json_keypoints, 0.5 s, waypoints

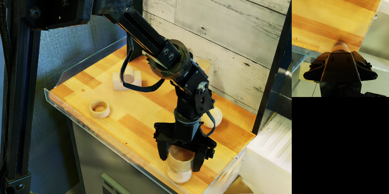R 270 -19 51, -2 1 -100, 33 -94 -1, 48. Camera -54 -248 547, 53 51 -68, 69 -72 0
{"arm": {"points": [271.6, -19.5, 171.5, 258.4, 13.4, 51.8, 280.9, -51.1, 51.1]}}

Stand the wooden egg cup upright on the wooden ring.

{"arm": {"points": [274.7, 146.5, 215.1, 265.2, 156.0, 95.2, 281.0, 138.0, 95.0]}}
